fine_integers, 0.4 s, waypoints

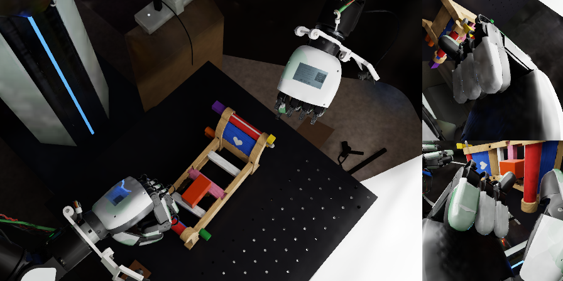R 451 -114 107, 6 42 -90, 6 -91 -42, 33, tips 38 101 71, 40 43 75, 24 75 5, 40 72 -8, 55 70 -19. L 472 211 170, -40 -5 -92, 35 -93 -10, 33, tips 17 -102 82, 18 -43 83, 14 -73 18, 31 -73 7, 48 -74 -3. Camera 647 -201 913, -28 30 -91, 73 68 0
45067,-11428,10677,-27029,-579,-927,3312,3786,10119,7063,3951,4305,7547,2382,7468,505,3996,7221,-770,5516,7048,-1947,47185,21099,16970,-29955,-5775,6383,3296,1705,-10196,8158,1750,-4271,8291,1417,-7313,1760,3086,-7349,745,4768,-7358,-299

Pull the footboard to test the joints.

45197,-10589,8981,-27025,-586,-931,3993,3791,10052,7051,3951,4333,7539,2331,7458,440,3995,7220,-772,5511,7047,-1952,47197,21122,16962,-29954,-5776,6383,3788,1701,-10165,8160,1753,-4330,8274,1422,-7313,1768,3082,-7349,738,4768,-7358,-299
